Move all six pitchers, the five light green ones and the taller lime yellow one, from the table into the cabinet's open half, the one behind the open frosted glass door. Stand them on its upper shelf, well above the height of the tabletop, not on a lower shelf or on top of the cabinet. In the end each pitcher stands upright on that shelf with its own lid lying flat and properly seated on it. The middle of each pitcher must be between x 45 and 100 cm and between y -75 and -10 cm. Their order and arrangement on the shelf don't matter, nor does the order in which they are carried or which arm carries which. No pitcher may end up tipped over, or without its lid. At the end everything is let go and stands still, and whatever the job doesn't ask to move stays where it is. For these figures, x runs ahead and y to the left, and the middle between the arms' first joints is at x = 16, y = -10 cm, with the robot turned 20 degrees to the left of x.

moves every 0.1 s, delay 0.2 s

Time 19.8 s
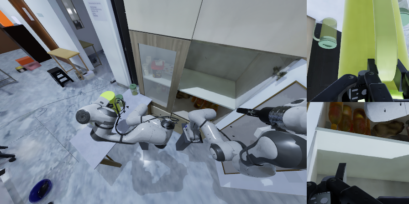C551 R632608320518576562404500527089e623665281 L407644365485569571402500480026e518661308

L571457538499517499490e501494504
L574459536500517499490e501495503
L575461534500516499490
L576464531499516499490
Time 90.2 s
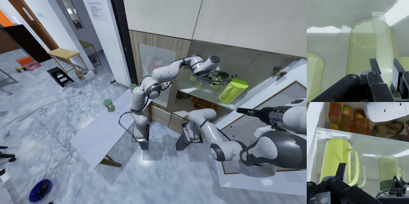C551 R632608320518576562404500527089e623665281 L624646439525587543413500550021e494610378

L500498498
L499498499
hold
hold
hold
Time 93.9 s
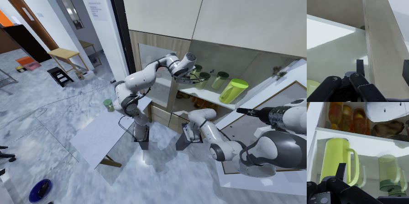C551 R632608320518576562404500527089e623665281 L557643431505591541401498516052e451604345

L393529496498484498500e452537437
L394530496498485498500
L395530495498486499500
L397531494498487498500
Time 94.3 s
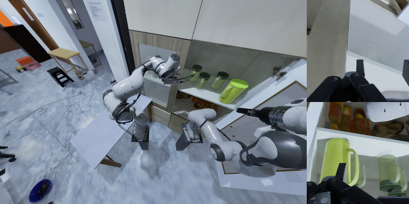C551 R632608320518576562404500527089e623665281 L527647432498592538400499499052e438611332

L398531495498488498500
L398531496499489499500
L398531496500489500500e485550446
L400532496500489501500e493550447
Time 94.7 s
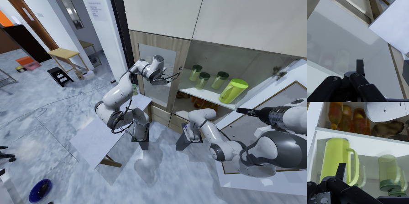C551 R632608320518576562404500527089e623665281 L502652431496594533401500487052e430620321

L401533495501489501500
L402533495501489501500
L404534494500489501500
L406534493500489501500
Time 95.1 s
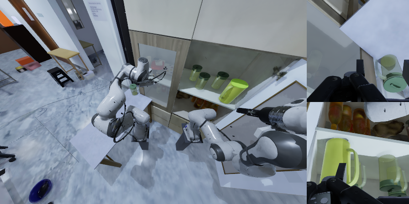C551 R632608320518576562404500527089e623665281 L468658431493595529404501474052e427631308

L408534493500489501500
L410535493500490501500e522524472
L411535493500490501500e525517476
L412536493501490501500
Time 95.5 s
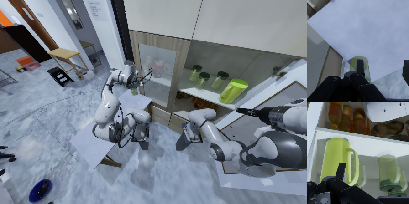C551 R632608320518576562404500527089e623665281 L442665430491596526407501463052e428638301

L414535496502490502500
L416536497503490502500
L418537498504490503500
L418538498504490504500
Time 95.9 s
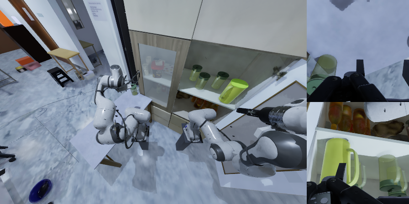C551 R632608320518576562404500527089e623665281 L410675427488597523413501450052e433641297

L418538498504490504500e515485504
L422536498504490505500e514482507
L426534497504490506500
L437530497504492507500
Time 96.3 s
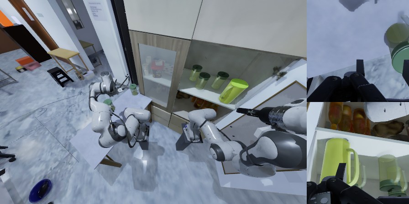C551 R632608320518576562404500527089e623665281 L387685424485596525419502441052e435642296

L447527498504494506500
L462520501504496506500
L472515502503498505500
L486508505503500505500
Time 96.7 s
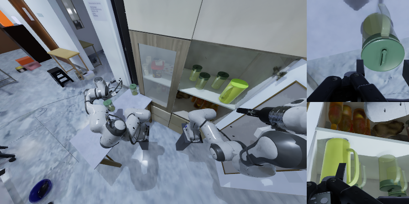C551 R632608320518576562404500527089e623665281 L367694421479594526426502433052e436638298

L495504506502501504500
L500501508502502503500
L502500508503502503500
L503500508503502503500
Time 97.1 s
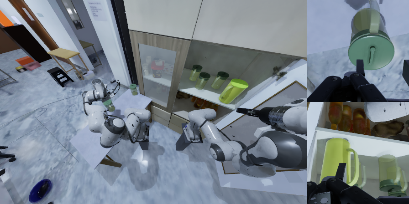C551 R632608320518576562404500527089e623665281 L361697420477594525427500431052e435637299

L504500508503502503500
L505502506502502502500
L505503503
L504503501
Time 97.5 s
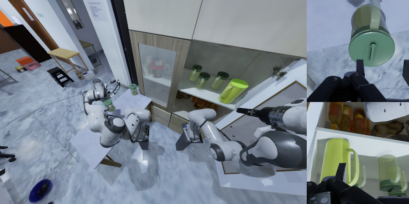C551 R632608320518576562404500527089e623665281 L360696422475593527427500432052e435637299

L502501499
hold
hold
hold
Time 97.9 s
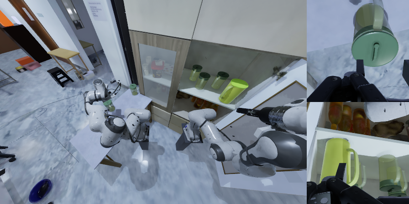C551 R632608320518576562404500527089e623665281 L361697422475593528426500432052e436636299

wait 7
L501511499
L502523497
L502542494500501500500
L502557491
L502563490501501499500
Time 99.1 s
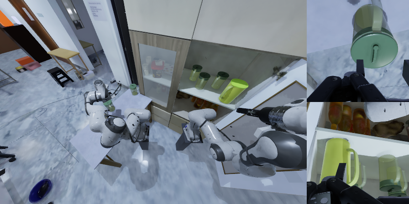C551 R632608320518576562404500527089e623665281 L361700422474593527426499433052e436637299

L503563491
L502559493
L500556495500500499500
L499552498e484488517
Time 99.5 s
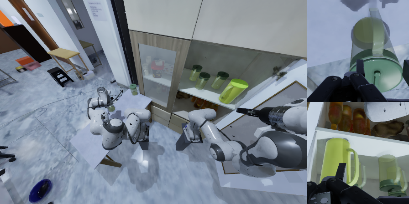C551 R632608320518576562404500527089e623665281 L362717419475593529424500436052e435639298

L497549502e478487520
L496545505
L494541506
L491535507
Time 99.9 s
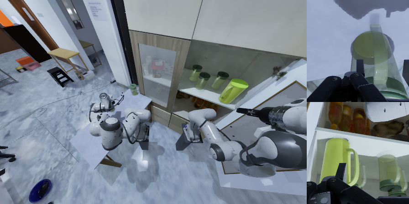C551 R632608320518576562404500527089e623665281 L362734418477592530422501437052e431640299

L488530507
L487524506
L488520506
L489516504
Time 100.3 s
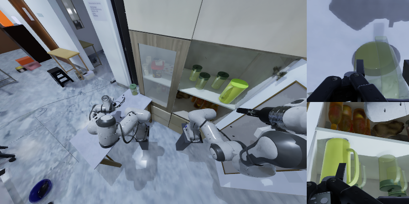C551 R632608320518576562404500527089e623665281 L362743419477593530422501437052e424640303

L491513503
L492509502
L493506501
L494504501
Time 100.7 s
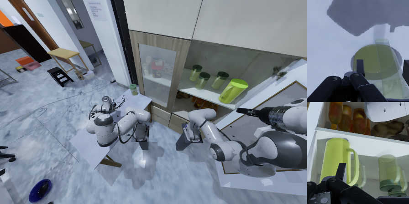C551 R632608320518576562404500527089e623665281 L360746420477593529422501437052e421640305

L494504501
L495504501500497500460
L495504501500498500460
L496503501500498500460
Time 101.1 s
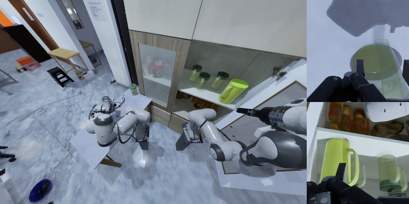C551 R632608320518576562404500527089e623665281 L360747420477593530422501437050e420640305

L497502500499499501460
L498501500499499501470
L499500499499500500479
L500500499500500500480
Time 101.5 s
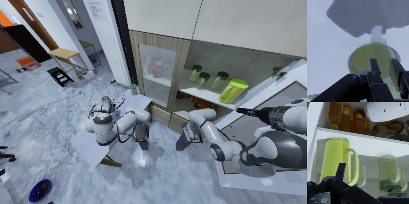C551 R632608320518576562404500527089e623665281 L359747421476593529423501436021e419640306

L500501498500500500480
L500501499
hold
hold
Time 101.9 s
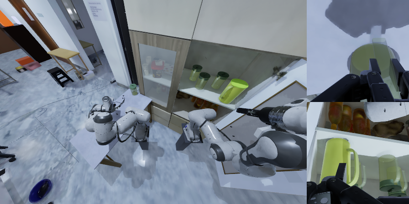C551 R632608320518576562404500527089e623665281 L359747421476593529423500436021e419639307

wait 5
L501492499
L503483500
L508468502
L515455505500502499490
L521455506499503499490
L525460505499504499490
L521475502499504499490
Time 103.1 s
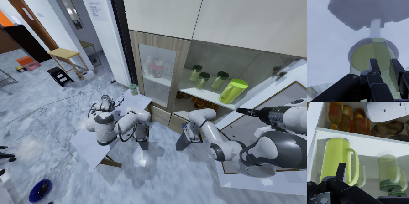C551 R632608320518576562404500527089e623665281 L359740422475592530424501435021e422637306

L516485500499504499490
L512492499499503498490
L509493499499503498490
L508493500499502498490
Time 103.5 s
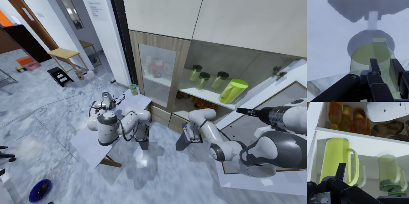C551 R632608320518576562404500527089e623665281 L363734423475592530423500436021e427635305

L508492500
L507493500
L505495500
L503498499
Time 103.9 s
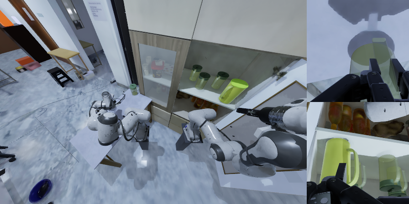C551 R632608320518576562404500527089e623665281 L364733423476593529423500437021e427635305

hold
hold
hold
L500499502
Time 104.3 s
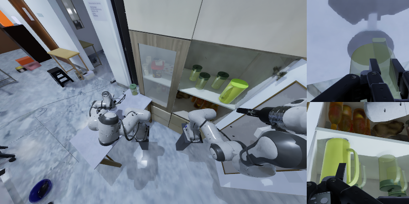C551 R632608320518576562404500527089e623665281 L365732423477593529422500437021e428635304

hold
hold
hold
hold
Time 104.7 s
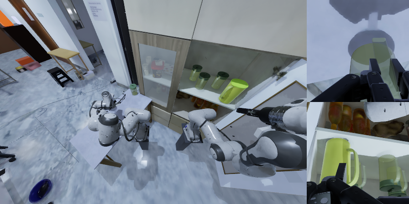C551 R632608320518576562404500527089e623665281 L365732423477593529422501437021e428635304

hold
L507492503500501501490
L514483506500502501490
L531468512500504500490
L544457514500506500490
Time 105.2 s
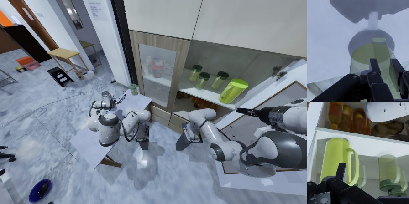C551 R632608320518576562404500527089e623665281 L366731424477593530422501438021e429635303

L558451516500507501490
L567448517500508501490
L574450516500509501490
L578452515501509500490
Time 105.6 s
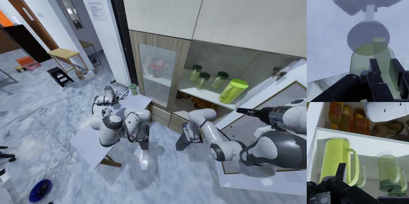C551 R632608320518576562404500527089e623665281 L381716430479593530417500443021e434636300

L580454512501509500490
L581455510501509500490
L583457508501509500490
L585458506502509500490
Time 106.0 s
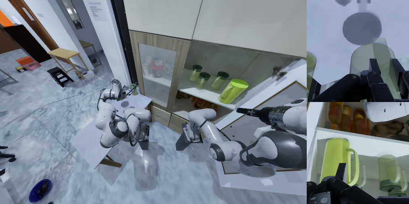C551 R632608320518576562404500527089e623665281 L405701435482593532412499453021e437640297

L587459502502508499490
L587461498501508499490
L587463493501508499490
L586464490501508500490
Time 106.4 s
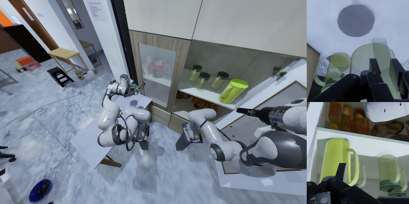C551 R632608320518576562404500527089e623665281 L432688436487593535407500464021e433645295

L585464486501508500490e477492516
L585463484500508500490e481485520
L584465481500508500490
L584466479499508500490
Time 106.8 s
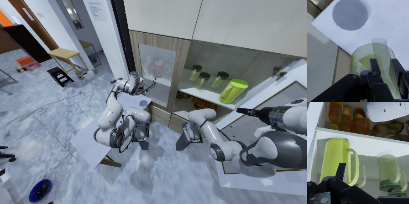C551 R632608320518576562404500527089e623665281 L456680433491593537403500475021e426646297

L585469477499509500490
L587470476498509501490
L588472475497509501490e505452534
L589473474497508501490e513448535
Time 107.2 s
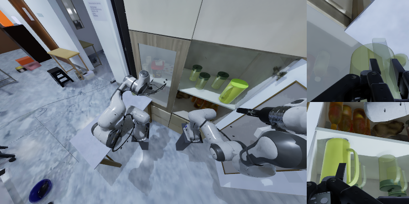C551 R632608320518576562404500527089e623665281 L481671425496592540401502487021e422644301

L590475474497508502490
L591476474497508502490
L593477474497508502490
L596477475497508501490
